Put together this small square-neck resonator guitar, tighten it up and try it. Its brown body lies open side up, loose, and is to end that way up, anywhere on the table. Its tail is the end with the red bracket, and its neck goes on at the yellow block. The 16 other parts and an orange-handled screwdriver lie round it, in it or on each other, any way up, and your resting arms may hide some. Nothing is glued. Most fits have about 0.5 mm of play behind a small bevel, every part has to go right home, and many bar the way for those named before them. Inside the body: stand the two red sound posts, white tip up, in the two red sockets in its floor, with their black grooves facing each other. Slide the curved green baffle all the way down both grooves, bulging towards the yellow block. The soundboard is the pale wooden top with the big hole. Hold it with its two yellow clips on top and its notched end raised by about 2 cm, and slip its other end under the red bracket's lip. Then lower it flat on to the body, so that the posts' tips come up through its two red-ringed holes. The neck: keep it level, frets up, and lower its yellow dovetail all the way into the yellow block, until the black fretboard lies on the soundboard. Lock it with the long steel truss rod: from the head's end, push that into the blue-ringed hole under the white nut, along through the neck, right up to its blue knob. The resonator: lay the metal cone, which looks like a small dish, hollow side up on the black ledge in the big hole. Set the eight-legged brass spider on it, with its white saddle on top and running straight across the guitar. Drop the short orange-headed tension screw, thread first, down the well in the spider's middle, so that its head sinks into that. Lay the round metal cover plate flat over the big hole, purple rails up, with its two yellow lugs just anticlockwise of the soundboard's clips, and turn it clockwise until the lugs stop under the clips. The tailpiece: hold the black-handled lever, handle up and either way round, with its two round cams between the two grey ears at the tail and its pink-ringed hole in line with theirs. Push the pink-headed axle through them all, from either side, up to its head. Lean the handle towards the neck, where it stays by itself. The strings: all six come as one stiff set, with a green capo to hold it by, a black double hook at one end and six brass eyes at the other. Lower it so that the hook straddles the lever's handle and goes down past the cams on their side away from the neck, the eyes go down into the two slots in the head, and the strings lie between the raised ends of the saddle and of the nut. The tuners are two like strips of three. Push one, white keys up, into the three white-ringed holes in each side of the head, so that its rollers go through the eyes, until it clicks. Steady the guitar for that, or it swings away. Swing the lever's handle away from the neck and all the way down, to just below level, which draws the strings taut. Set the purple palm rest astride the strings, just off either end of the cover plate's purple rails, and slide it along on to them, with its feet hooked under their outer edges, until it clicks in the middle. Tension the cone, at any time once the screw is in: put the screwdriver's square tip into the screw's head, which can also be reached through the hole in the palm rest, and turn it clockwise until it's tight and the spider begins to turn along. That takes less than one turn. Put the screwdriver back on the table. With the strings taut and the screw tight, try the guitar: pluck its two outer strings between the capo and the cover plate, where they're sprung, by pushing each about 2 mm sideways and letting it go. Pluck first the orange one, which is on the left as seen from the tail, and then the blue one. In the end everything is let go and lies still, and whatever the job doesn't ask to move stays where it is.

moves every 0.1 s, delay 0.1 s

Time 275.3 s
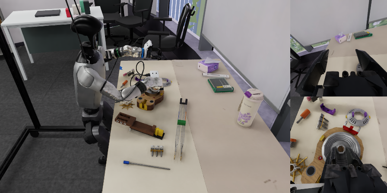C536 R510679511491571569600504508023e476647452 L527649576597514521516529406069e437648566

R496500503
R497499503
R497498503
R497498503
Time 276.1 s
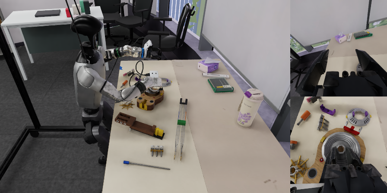C536 R509679511491571570600505508023e476648453 L527649576597514521516530406069e437648566

hold
hold
hold
R501504500501500500490
R501507500
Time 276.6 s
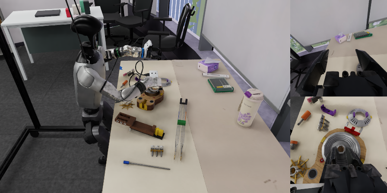C536 R509679511491571570600504509023e476648453 L527649576597514521516530406069e437648566

R502508499501501501490
R502508499
R501508500
R501509500
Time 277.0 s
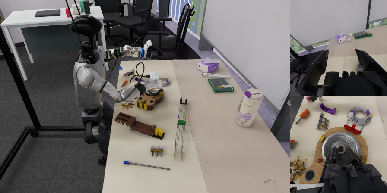C536 R509682511491570570600505508023e476649453 L527649576597514521516530406069e437648566

R501507500
R501504500
R500502500
hold
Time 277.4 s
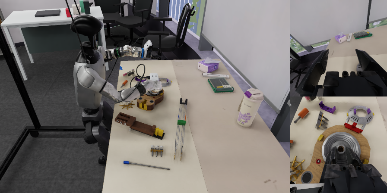C536 R509683511491570571600505508023e475649453 L527649576597514521516530406069e437648566

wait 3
R501501499500498499490
R501501498499497499490
R501501498
hold
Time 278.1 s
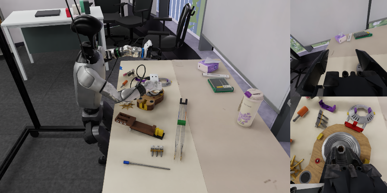C536 R509684511490571570599505510023e475649454 L527649576597514521516530406069e437648566

hold
hold
hold
hold
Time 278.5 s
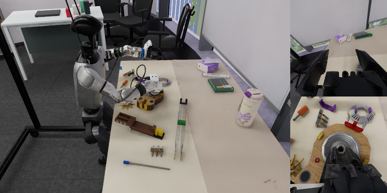C536 R509684511490571570599504510023e476649454 L527649576597514521516530406069e437648566

hold
hold
R499500501500499501490
R499500501501497501490
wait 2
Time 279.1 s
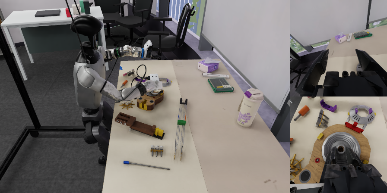C536 R509684511488571570599505512023e476648454 L527649576597514521516530406069e437648566

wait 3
R499501500
R499502500
R499503501
R499504500
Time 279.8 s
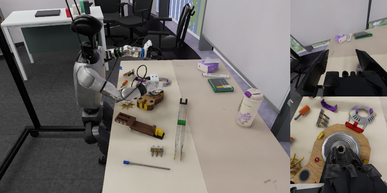C536 R509684511488570570599504513023e476648454 L527649576597514521516530406069e437648566

R499505499
R499506499
R500506499
R499507499
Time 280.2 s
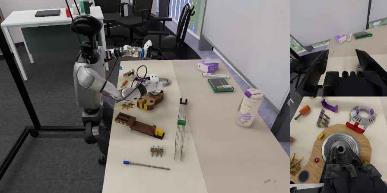C536 R509684511487570570599504514023e476648455 L527649576597514521516530406069e437648566

R500507498
R500507497498502501490
R500507497498502501490
R499506498498502502490
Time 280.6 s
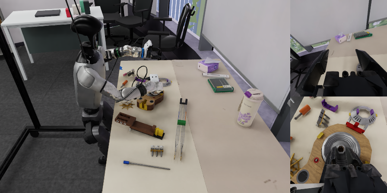C536 R509684512487570571599504514022e476648455 L527649576597514521516530406069e437648566

R499506498
R500506498
R500506498
R500506497
R499506497
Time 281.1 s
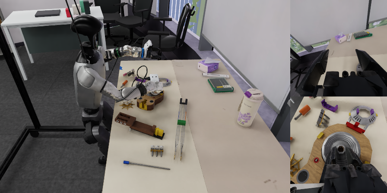C536 R509685512487570570599504514022e476648455 L527649576597514521516530406069e437648566

R499505497
R499504497
R498503497
R498504497
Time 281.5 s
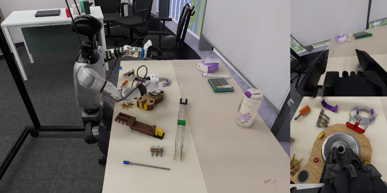C536 R509684512487570570599505513022e476648455 L527649576597514521516530406069e437648566

R498505497
R499505498
R499506499
R499506498
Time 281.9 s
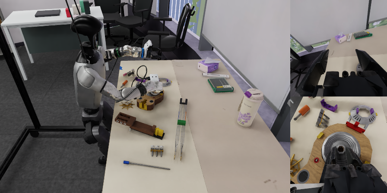C536 R509685512487570570599504513022e476648455 L527649576597514521516530406069e437648566

R499506497
R499506497
R499506498
R499506498
R499506497
R499506497
R499506497
R499505498500501501490
R499504498500501500490
R499503498501501500490
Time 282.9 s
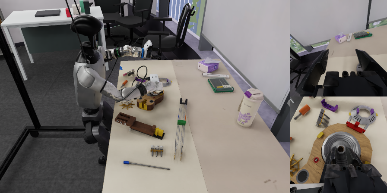C536 R509685512487570571599504514022e476649455 L527649576597514521516530406069e437648566

R498502498502501500490
R498501498
R499499498
R500499498
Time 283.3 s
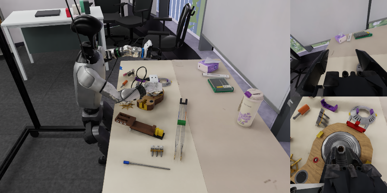C536 R509685512489569571599503513022e475649454 L527649576597514521516530406069e437648566

R500499498
hold
hold
hold
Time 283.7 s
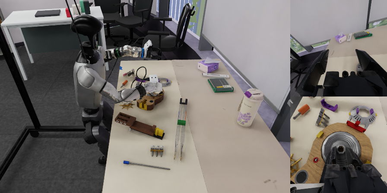C536 R509685511489569571599503513022e475650454 L527649576597514521516530406069e437648566

hold
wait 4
R500501500499500500490
hold
R500502500498500500490
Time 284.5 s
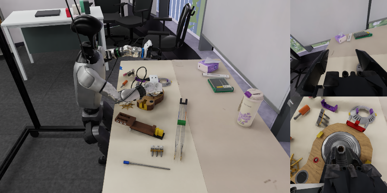C536 R509685511489569572599504512022e475650454 L527649576597514521516530406069e437648566

R500502501497500499490
R500503501497500499490
R500503501496500499490
R500503500497499500490
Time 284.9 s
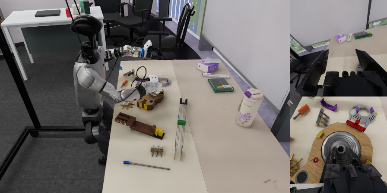C536 R509685511489570571599504512022e475649454 L527649576597514521516530406069e437648566

R500503500
R500502500
hold
hold
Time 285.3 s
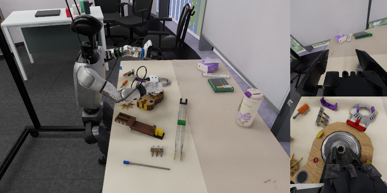C536 R509686511488571570599504512022e475649454 L527649576597514521516530406069e437648566

hold
hold
hold
hold
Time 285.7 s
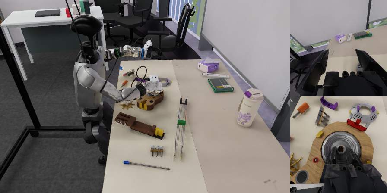C536 R509686511488571569599504513022e476649455 L527649576597514521516530406069e437648566

R500501500499500500515
R500500500499500500515
R500499500500501500512
hold
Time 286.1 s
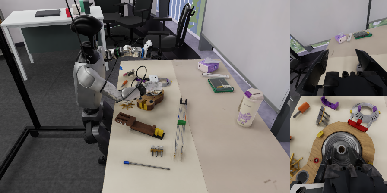C536 R508686511487572569599505513035e476649455 L527649576597514521516530406069e437648566

hold
hold
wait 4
R500488494
R500475488501500499500
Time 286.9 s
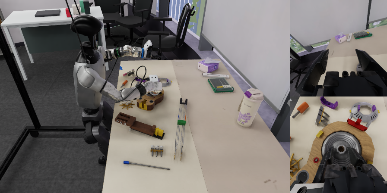C536 R509685511489572569599504512036e475649453 L527649576597514521516530406069e437648566

R494472488503501499500
R487475495505501500500
R483479499505501500500
R484479499505502499500
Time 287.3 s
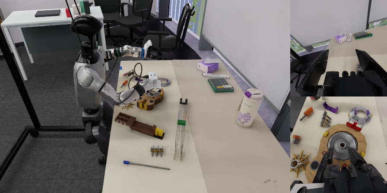C536 R506677506491570571599503510036e474649447 L527649576597514521516530406069e437648566

R480483496504501499500
R476488494
R473491493
R472491493
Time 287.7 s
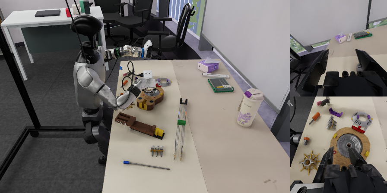C536 R498674504492568573600502509036e471652441 L527649576597514521516530406069e437648566

R468496489500500499500
R465501485498499499500
R464503484497498500500
R465506483497498500500
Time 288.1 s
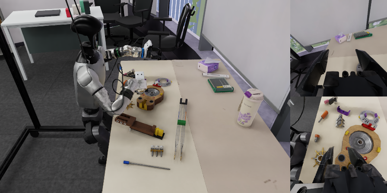C536 R487674499492570571599502510036e465655435 L527649576597514521516530406069e437648566

R467509483497498500500
R471510483498498499500
R479506489
R487507489
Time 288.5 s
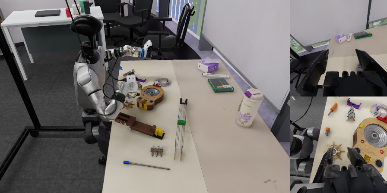C536 R477677493490572568599502512036e458656428 L527649576597514521516530406069e437648566

R492508490
R494510489501501499500
R496508492
R498506493
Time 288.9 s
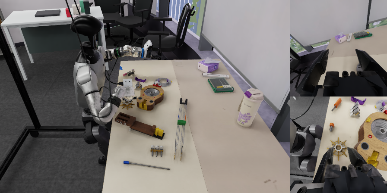C536 R474680490490572569599502512036e452657425 L527649576597514521516530406069e437648566

R499506493501500498500
R498506493
R498507493501501499500
R498506494
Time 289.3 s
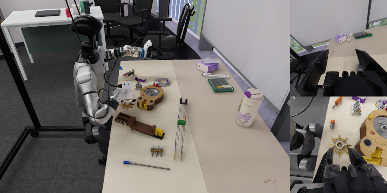C536 R473682487492571570599500512036e449657423 L527649576597514521516530406069e437648566

R499505495
R500503497
R500502498
R500502499
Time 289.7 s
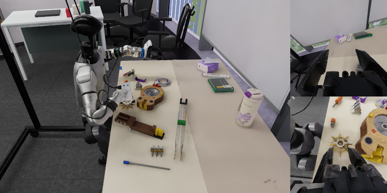C536 R473683487492571570599499512036e447656422 L527649576597514521516530406069e437648566

R500503499
R499503499
R499502499
hold
hold
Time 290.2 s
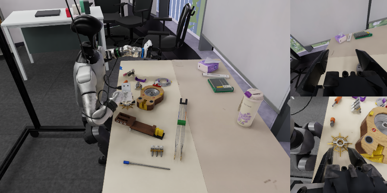C536 R473683486492571570599500511036e447656422 L527649576597514521516530406069e437648566

hold
R499501500500500500534
R500500500500500500534
R500500500500500500521
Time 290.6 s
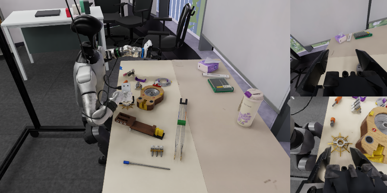C536 R473683486492571570599500511066e447657422 L527649576597514521516530406069e437648566

hold
hold
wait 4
R500506506
R500510511
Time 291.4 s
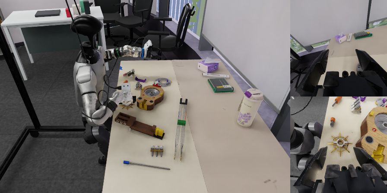C536 R472683487492571570599500511069e447657422 L527649576597514521516530406069e437648566

R501511512
R500511510
R500510508
R499508508
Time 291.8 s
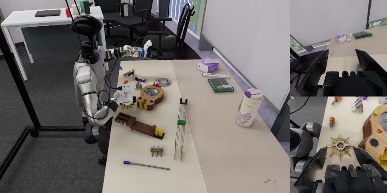C536 R472687490492571570599500511069e448659424 L527649576597514521516530406069e437648566

R499506507
R500504505
R500504505
R500504507
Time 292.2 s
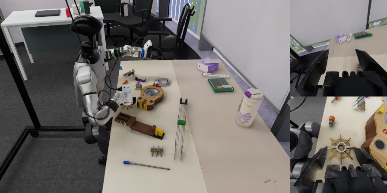C536 R472689492492571570599500511069e448660426 L527649576597514521516530406069e437648566

R500505508
R500504506
R500502503
hold
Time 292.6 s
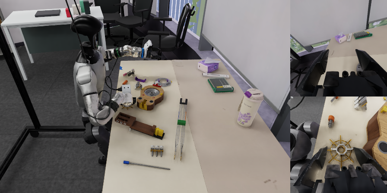C536 R472691493492571570599500511069e448661427 L527649576597514521516530406069e437648566

R500499502
R500499502
hold
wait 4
R500500500500500500464
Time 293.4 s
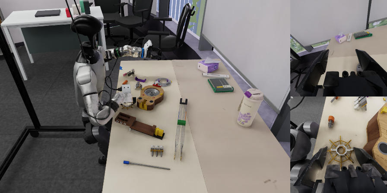C536 R472691494492571570599500511069e448661427 L527649576597514521516530406069e437648566

R500500500500500500464
R500500500500500500477
R500500500500500500486
R500500500500500500486
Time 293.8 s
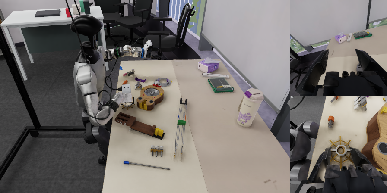C536 R472691494492571570599500511048e449660427 L527649576597514521516530406069e437648566

R500500500500500500486
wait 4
R500486500
R500471500
R504461502501502500490
R507462503501505501490
R519470508501510502490
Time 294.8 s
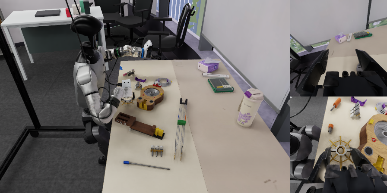C536 R474680495495571571600498509048e454659429 L527649576597514521516530406069e437648566

R528478511500514502490
R528487510500515503490
R531493510499516503490
R534494513499516503490
